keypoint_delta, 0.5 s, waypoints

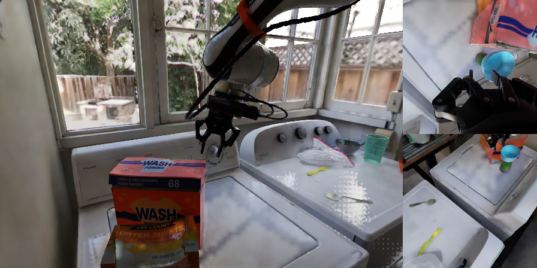R 29 249 615, -24 97 -1, -97 -24 -5, 45. Camera 465, 0 30 95, 100 -1 0

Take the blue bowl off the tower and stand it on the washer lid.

R465578503491499499500499503
